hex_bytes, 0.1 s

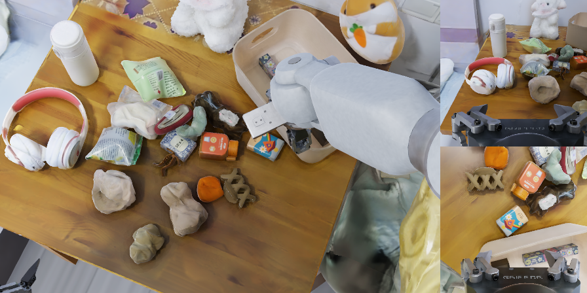R 123 1003 419, 1 97 24, -42 -22 88, 83. L -355 968 173, 24 58 78, 96 0 -29, 102. Camera 1156, 0 94 35, 100 0 0

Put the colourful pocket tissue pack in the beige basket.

84B7E881581C7D170821B800800800800800800000
